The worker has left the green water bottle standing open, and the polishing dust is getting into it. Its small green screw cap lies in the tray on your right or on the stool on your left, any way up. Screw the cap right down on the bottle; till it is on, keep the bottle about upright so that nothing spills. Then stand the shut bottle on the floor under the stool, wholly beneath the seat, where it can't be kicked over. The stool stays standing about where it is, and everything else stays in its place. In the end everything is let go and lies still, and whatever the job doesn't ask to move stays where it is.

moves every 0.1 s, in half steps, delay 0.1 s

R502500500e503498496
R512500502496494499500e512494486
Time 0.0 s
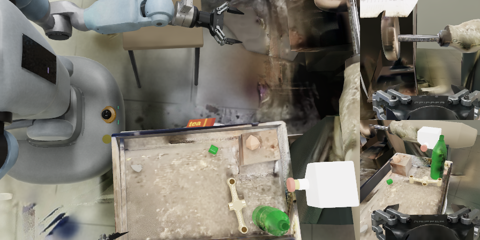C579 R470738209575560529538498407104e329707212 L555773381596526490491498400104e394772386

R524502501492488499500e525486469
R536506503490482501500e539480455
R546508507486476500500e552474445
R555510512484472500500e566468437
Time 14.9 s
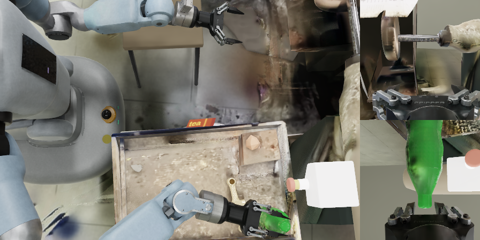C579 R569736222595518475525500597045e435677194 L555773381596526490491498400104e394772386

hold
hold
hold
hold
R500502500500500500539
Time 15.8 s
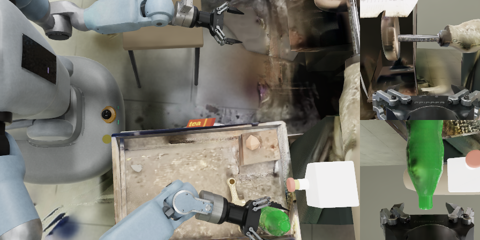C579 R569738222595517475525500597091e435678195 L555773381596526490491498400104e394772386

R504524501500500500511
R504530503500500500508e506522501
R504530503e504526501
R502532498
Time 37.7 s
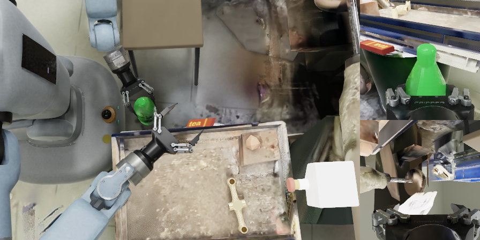C579 R506735300570518569430501571103e409674185 L468804314542554427414500450074e435711443

R469512564479468495500e546468515
R453518586467454493500e567452526
R437532598457442492500e583440538
R424544596451434491500e595430554
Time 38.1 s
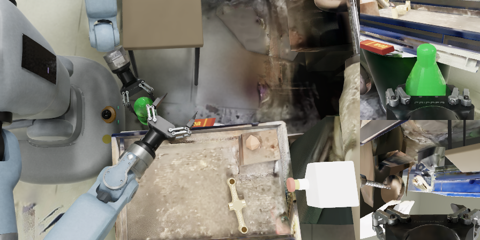C579 R497740316547533581412516545103e421666190 L468804314542554427414500450074e435711443

R412562580443430492500e603422571
R409572560437430491500e603418587
R414576534433430490500e598418603
R422574509431432490500e590422618
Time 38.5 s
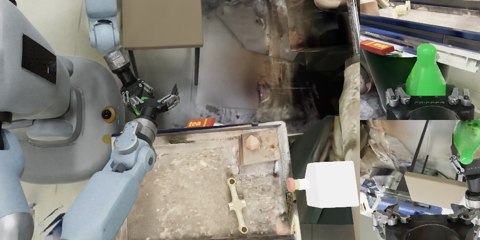C579 R477756328509568573405527486103e440651207 L468804314542554427414500450074e435711443

R441566489431438486500e579428628
R457554478433444486500e566436633
R470540471437450487500e552444633
R484526471444458484500e538454627
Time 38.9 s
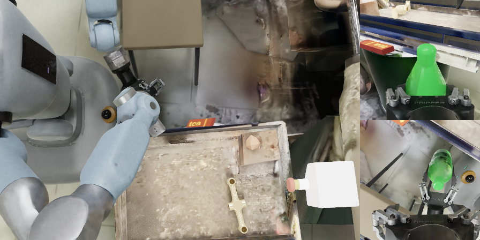C579 R467768323493594532423515438103e454638231 L467804314542554427414500450074e435711443

R492514475452466485500e526464613
R495506479460474486500e517474595
R502500488471482488500e510482572
R501498496485488494500e504490543
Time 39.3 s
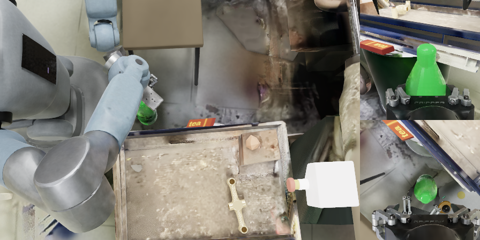C579 R465770319499600503437501422103e458633250 L467804314542554427414500450074e435711443

R502498498494494497500e501496518
hold
hold
hold
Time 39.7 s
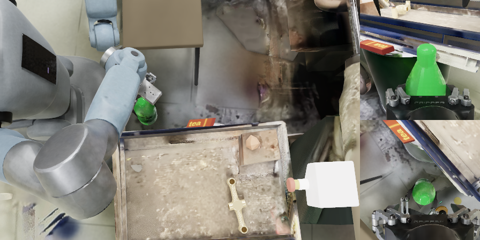C579 R465770319500600500439500421103e459632254 L467804314542554427414500450074e435711443

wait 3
R498504500498500500495
R498508500500500500495
R498516502500500500492e518528488
R498522502500502500492e524538485
R493516503502502502492
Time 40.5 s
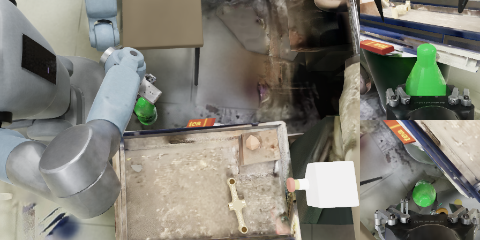C579 R465773319501600499439500421094e461634253 L467804314542554427414500450074e435711443

R500514502502500502492
R502516502500500500492
R500520500500502500492
R500516500500500500492e516528490
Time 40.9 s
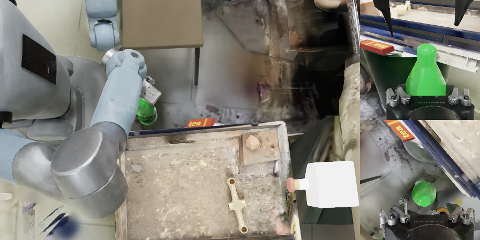C579 R465776319500600500439500421084e463638253 L468804314542554427414500450074e435711443

R500514500500500500492e514528486
R497512504502502502492
R500512502500502500492
R504512503500502500492
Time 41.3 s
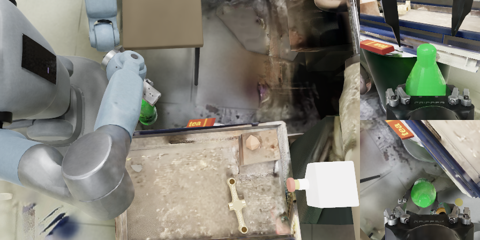C579 R465778319500600500439500421074e465642252 L468804314542554427414500450074e435711443

R500512500500500500492
R502510500500500500492
R500510500500500500492e509520493
R500512500500500500492e509522491
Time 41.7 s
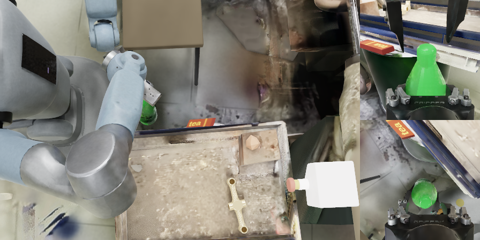C579 R465780319501600500440500420063e466643253 L467804314542554427414500450074e435711443

R498512502502502502492
R500510502500502500492
R502510500500502500493
R500512500
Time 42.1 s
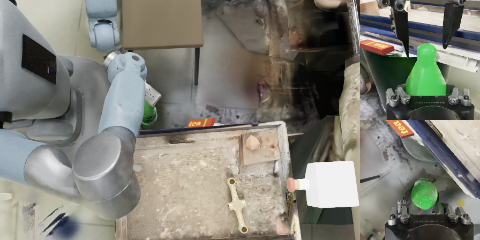C579 R464782319500600500439500421053e467646252 L467804314542554427414500450074e435711443

R500512500
R500508500
R502504500500500500495
R502502500500500500495
